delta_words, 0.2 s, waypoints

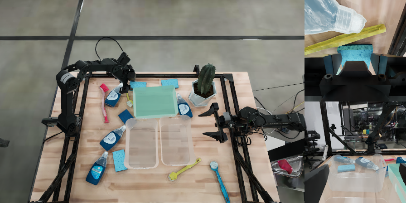R 229 833 273, -99 -3 -11, -11 4 99, 80. L -127 1027 591, 47 88 -4, 9 0 100, 53. Camera 1043, 0 91 42, 100 0 0

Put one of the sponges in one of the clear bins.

L right 0 tipaway 0 close 41
